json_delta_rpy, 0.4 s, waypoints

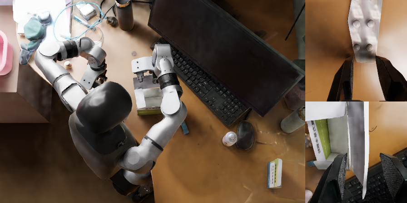R 262 64 138, -16 2 -99, 60 80 -8, 42. L 114 229 13, -21 -10 -97, -35 94 -2, 28. Camera -62 -281 1528, 18 20 -96, 74 -67 0

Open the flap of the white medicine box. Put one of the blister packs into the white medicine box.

{"right": {"position": {"x": 3.8, "y": -16.9, "z": 21.5}, "rotation": {"roll": 10.2, "pitch": -5.1, "yaw": -6.3}}, "left": {"position": {"x": -3.3, "y": -0.7, "z": -2.0}, "rotation": {"roll": 0.2, "pitch": 0.8, "yaw": 0.4}, "grip": 0.24}}
